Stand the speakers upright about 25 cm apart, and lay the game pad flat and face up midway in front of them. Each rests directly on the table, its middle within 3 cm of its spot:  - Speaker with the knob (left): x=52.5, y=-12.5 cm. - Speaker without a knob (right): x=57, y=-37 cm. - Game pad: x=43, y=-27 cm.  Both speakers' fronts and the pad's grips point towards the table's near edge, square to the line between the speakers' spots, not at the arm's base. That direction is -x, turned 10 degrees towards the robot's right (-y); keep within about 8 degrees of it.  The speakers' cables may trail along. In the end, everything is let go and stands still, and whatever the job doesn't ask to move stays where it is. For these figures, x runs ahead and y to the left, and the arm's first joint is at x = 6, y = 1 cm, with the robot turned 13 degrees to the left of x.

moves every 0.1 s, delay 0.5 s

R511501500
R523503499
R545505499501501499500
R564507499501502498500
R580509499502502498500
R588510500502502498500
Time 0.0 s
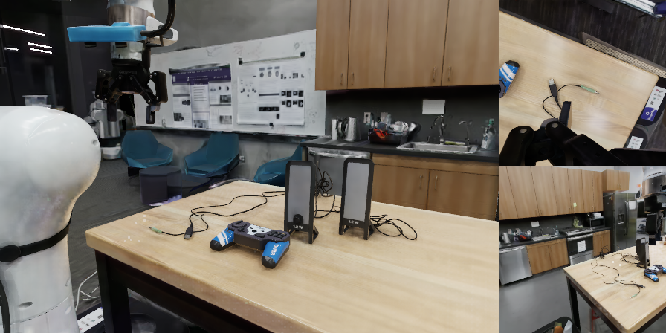C512 R440517423492599494404494527084e408446313

R592509500502503498500
R594507502501503497500
R595506502501503497500
R596506503501503496500
R597507503501502497500
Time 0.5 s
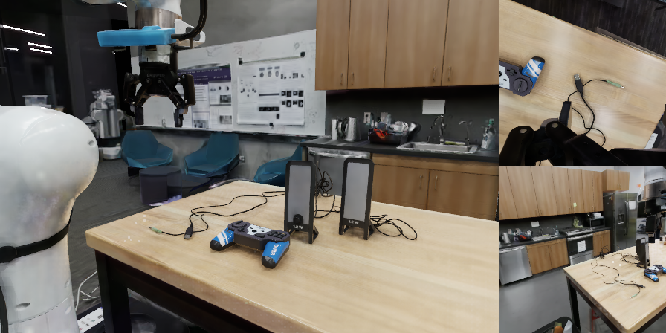C512 R457520422494600495405495530084e410444317

R597508503500502497500
R590507502500501497500
R582506503
R567504503499500498500
R555502503
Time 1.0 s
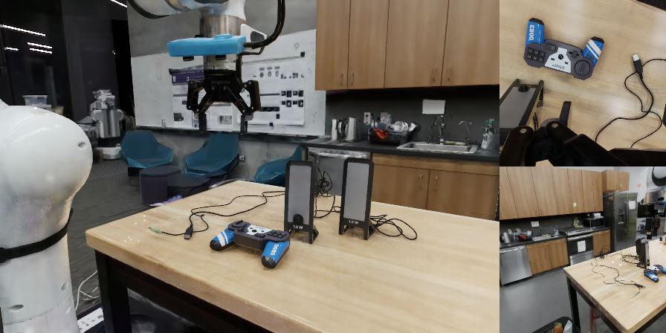C512 R490523421497600499407497536084e417438329

R536499504
R523497504
R513496504
R508495503
R506496502
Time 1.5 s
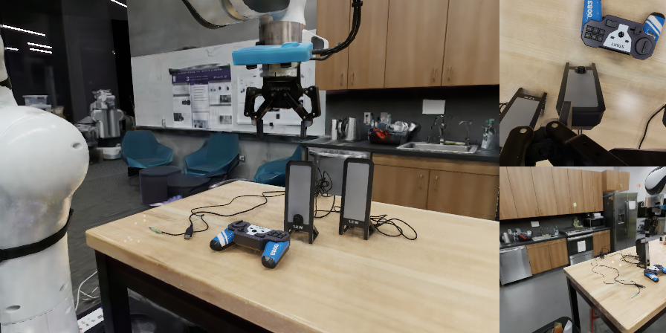C512 R518527420499600500408499539084e428435343

R506496502
R505497502
R503498501
hold
hold
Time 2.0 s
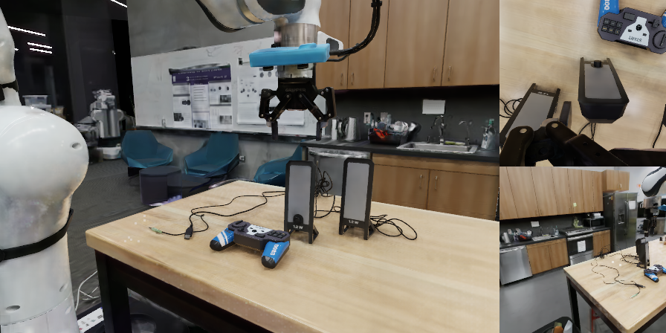C512 R524528421500600499408500539084e432435348

hold
hold
hold
hold
R501511502500502500500
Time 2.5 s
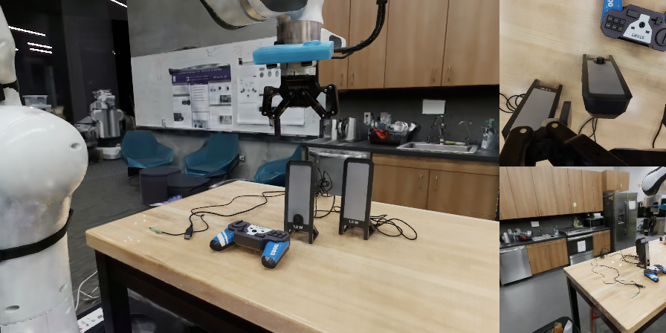C512 R525526421500600500408500538084e433435349

R503522503500504500500
R504536503500504499500
R503547502500504499500
R500546501500504499500
R498540500500503500500
R498529499500503499500
R498520499
R498513499
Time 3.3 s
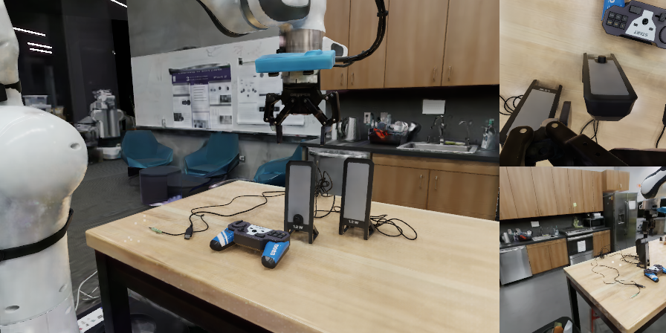C512 R526532422500600500408500539084e434435351

R497510499
R497507499
R497505499
R497504499501502499460
R497504499501502499460
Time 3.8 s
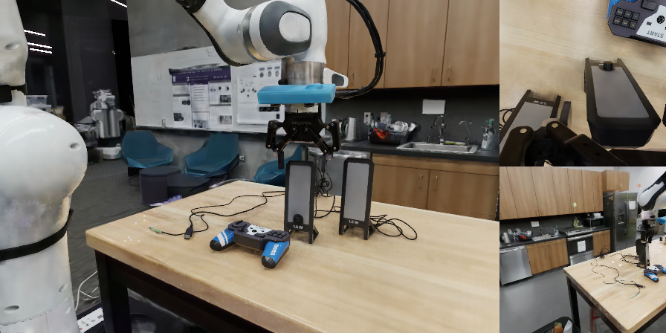C512 R527544422499600499408500540084e438436356

R496503499501502500460
R496501499501502500460
R497500499501501500460
R497500499501501500460
R497494499500500500460
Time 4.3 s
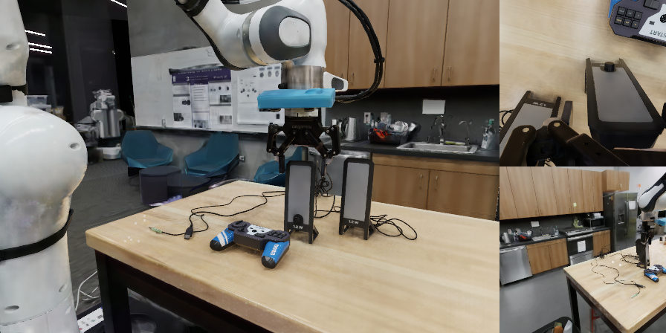C512 R527546422500600499409500541077e438436356

R497489499
R497480500
R498472500
R498473500
R498476500
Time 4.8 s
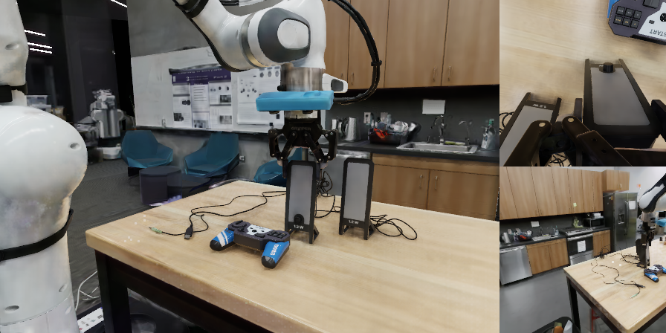C512 R527546422500600500409500542065e438436356

R499482500
R500486500
R500488500
R500488500
R501489501
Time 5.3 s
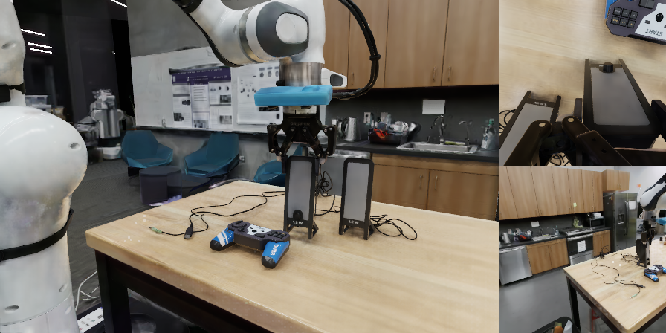C512 R526544422501600501410500543065e436435354

R502491501
R501495500
hold
hold
R500502499
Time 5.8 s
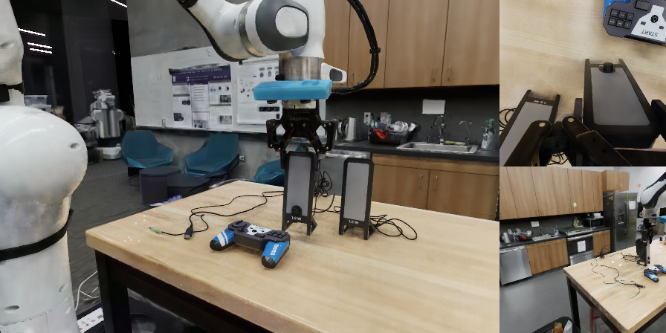C512 R526541422500600501409499543065e436435353

hold
hold
hold
hold
hold
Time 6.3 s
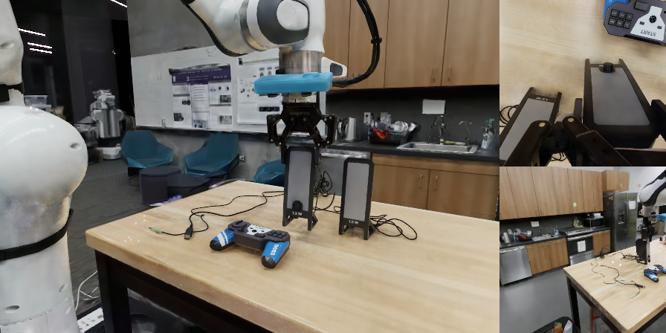C512 R526539422500600499409500542065e436435353

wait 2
R509501494500501500490
R518501488500502500490
R529500475501507500490
R538499464500512500490
R530499457500514500490
R518499456500515500490
R504506462500512500490
R492511468500510500490
R489515478501506499490
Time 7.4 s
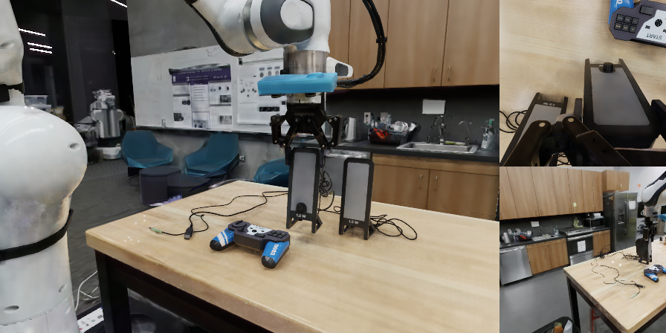C512 R529539418500600499411500546065e436435353

R491516487502503498490
R496514494502502498490
R499511498502501498490
R502507499502501498490
R503504499502500497490
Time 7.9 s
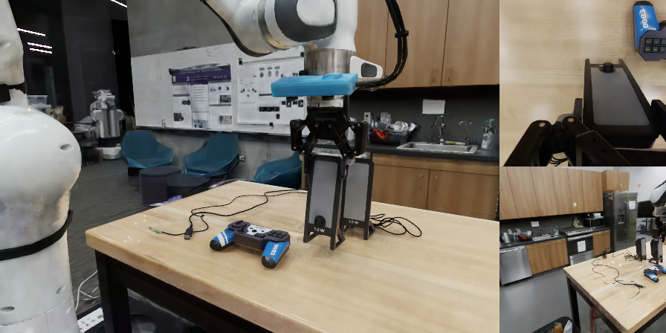C512 R535542403498600498419500559065e436435351

R504502499502500497490
R504502499502500498490
R503502499502500498520
R503502499502500498520
R503502499502500498520
